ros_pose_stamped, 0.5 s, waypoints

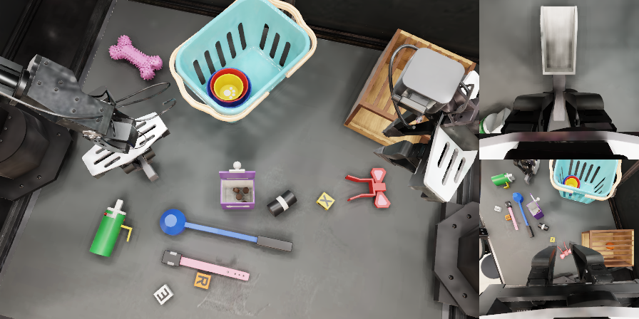R 85 -179 251, 14 48 -86, 97 -26 1, 33. L 28 209 25, 0 -2 -100, 75 -66 2, 15. Camera -115 -29 700, 28 8 -96, 24 -97 -1
right_pose: {position: {x: 0.0847, y: -0.1790, z: 0.2511}, orientation: {x: -0.766, y: -0.588, z: -0.208, w: 0.156}}
right_gripper: {position: 0.0332}
left_pose: {position: {x: 0.0284, y: 0.2091, z: 0.0253}, orientation: {x: 0.911, y: 0.413, z: -0.003, w: 0.011}}
left_gripper: {position: 0.0153}

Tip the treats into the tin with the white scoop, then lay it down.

right_pose: {position: {x: 0.0839, y: -0.1701, z: 0.2525}, orientation: {x: -0.748, y: -0.616, z: -0.197, w: 0.148}}
right_gripper: {position: 0.0338}
left_pose: {position: {x: 0.0284, y: 0.2139, z: 0.0209}, orientation: {x: 0.912, y: 0.410, z: 0.000, w: 0.001}}
left_gripper: {position: 0.0283}
